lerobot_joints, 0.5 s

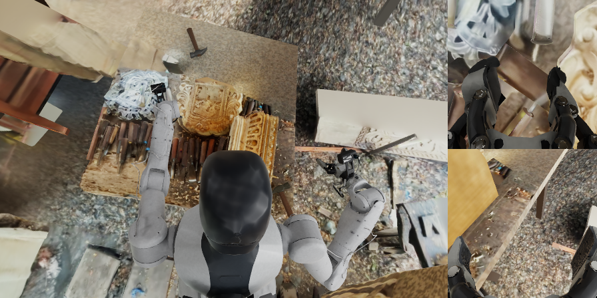R joints -111 -62 147 -117 -17 -43 55, 352 -453 198, 89 36 -28, 36 -93 -4, 120. L joints 32 -81 -74 -58 80 22 -70, 667 299 86, 56 21 -80, 27 -96 -7, 53. Camera -21 9 1240, 36 0 -93, -2 -100 0
{"right_j1.pos": -110.8, "right_j2.pos": -62.0, "right_j3.pos": 147.1, "right_j4.pos": -117.4, "right_j5.pos": -17.2, "right_j6.pos": -43.0, "right_j7.pos": 54.7, "right_grip.pos": 100, "left_j1.pos": 32.3, "left_j2.pos": -81.0, "left_j3.pos": -74.2, "left_j4.pos": -57.8, "left_j5.pos": 79.8, "left_j6.pos": 22.2, "left_j7.pos": -70.3, "left_grip.pos": 44}

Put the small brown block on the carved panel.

{"right_j1.pos": -110.8, "right_j2.pos": -62.0, "right_j3.pos": 147.1, "right_j4.pos": -117.4, "right_j5.pos": -17.2, "right_j6.pos": -43.0, "right_j7.pos": 54.7, "right_grip.pos": 100, "left_j1.pos": 32.3, "left_j2.pos": -80.9, "left_j3.pos": -74.0, "left_j4.pos": -58.2, "left_j5.pos": 80.0, "left_j6.pos": 22.5, "left_j7.pos": -70.4, "left_grip.pos": 33}
